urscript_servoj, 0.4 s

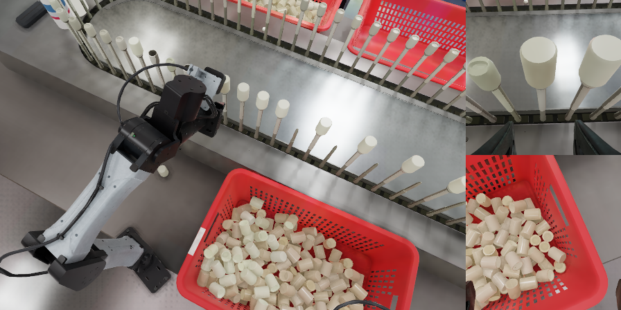R joints -13 76 98 -83 -7 -10, 274 -279 307, 50 1 -87, -1 -100 -2, 98. L joints 8 80 94 -51 -9 -6, 383 315 348, 76 27 -59, 33 -94 -1, 42. Camera 157 14 937, 27 27 -92, 72 -69 0
servoj([-0.2316, 1.3259, 1.7149, -1.4534, -0.1237, -0.1826]) # right
rq_move(0) # right
servoj([0.1351, 1.4008, 1.6422, -0.8847, -0.1649, -0.1132]) # left
rq_move(145) # left

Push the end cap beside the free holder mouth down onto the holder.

servoj([0.1600, 1.5068, 1.7462, -0.8800, -0.1453, -0.0996]) # left
rq_move(142) # left
